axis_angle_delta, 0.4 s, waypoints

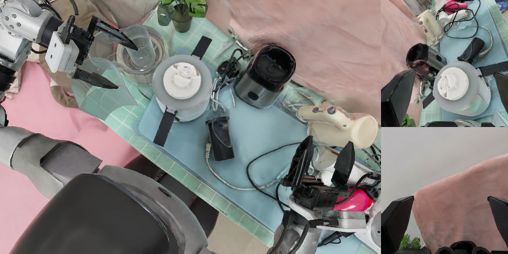R 267 -170 346, 85 36 39, 50 -79 -35, 76. L 188 193 300, 24 -87 -43, -84 4 -55, 79. Camera 100 -26 765, 15 11 -98, 59 -81 0

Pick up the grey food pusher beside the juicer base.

right position: 0.9 7.0 -8.3; rotation: -0.54 0.66 0.52 23.2
left position: 0.0 -0.1 0.2; rotation: -0.60 -0.75 -0.29 0.4; gripper: 8.0
